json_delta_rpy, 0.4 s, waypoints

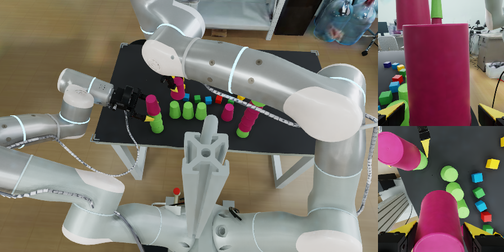R 488 129 287, -4 -11 -99, 95 -33 0, 48. L 453 242 150, -9 -93 -35, -100 10 0, 84. Camera -90 49 962, 50 3 -86, 6 -100 0

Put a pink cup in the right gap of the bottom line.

{"right": {"position": {"x": 17.6, "y": -56.8, "z": -32.8}, "rotation": {"roll": -0.6, "pitch": 0.6, "yaw": -0.6}, "grip": 0.44}, "left": {"position": {"x": -1.5, "y": -0.4, "z": -16.3}, "rotation": {"roll": -0.5, "pitch": 0.5, "yaw": 0.5}, "grip": 1.00}}
